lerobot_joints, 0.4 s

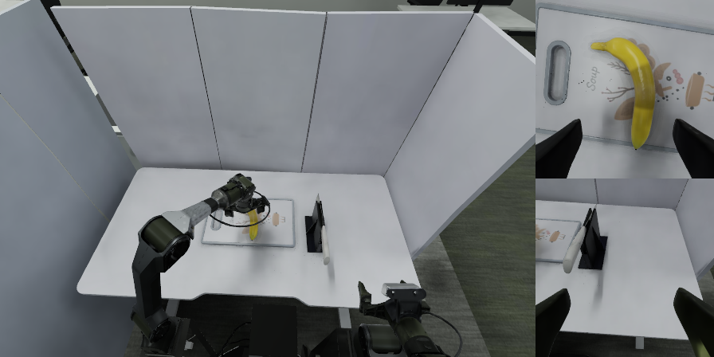R joints 3 1 -29 0 65 -4, 103 -299 234, 84 5 -53, 8 -100 4, 100. L joints -34 110 -88 11 62 -49, 373 96 126, 23 4 -97, 18 -98 0, 86. Camera -127 -16 912, 65 4 -76, 7 -100 0
{"right_j1.pos": 3.1, "right_j2.pos": 1.2, "right_j3.pos": -29.2, "right_j4.pos": 0.0, "right_j5.pos": 65.1, "right_j6.pos": -4.1, "right_grip.pos": 100, "left_j1.pos": -33.7, "left_j2.pos": 110.1, "left_j3.pos": -88.1, "left_j4.pos": 11.4, "left_j5.pos": 61.7, "left_j6.pos": -49.0, "left_grip.pos": 86}

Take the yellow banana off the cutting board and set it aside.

{"right_j1.pos": 3.1, "right_j2.pos": 1.2, "right_j3.pos": -29.2, "right_j4.pos": 0.0, "right_j5.pos": 65.1, "right_j6.pos": -4.1, "right_grip.pos": 100, "left_j1.pos": -35.5, "left_j2.pos": 115.1, "left_j3.pos": -92.7, "left_j4.pos": 12.4, "left_j5.pos": 62.1, "left_j6.pos": -52.2, "left_grip.pos": 85}
